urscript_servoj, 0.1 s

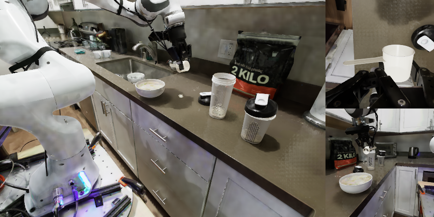R joints -81 -42 77 -121 19 112 69, 520 -4 201, 1 -40 -92, 99 14 -5, 45. Camera -23 -491 408, 56 66 -50, 76 -65 0
servoj([-1.4103, -0.7352, 1.3440, -2.1098, 0.3353, 1.9623, 1.2038])
rq_move(123)

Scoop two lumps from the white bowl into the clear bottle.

servoj([-1.2748, -0.7082, 1.2857, -2.1741, 0.4031, 1.9900, 1.1639])
rq_move(241)
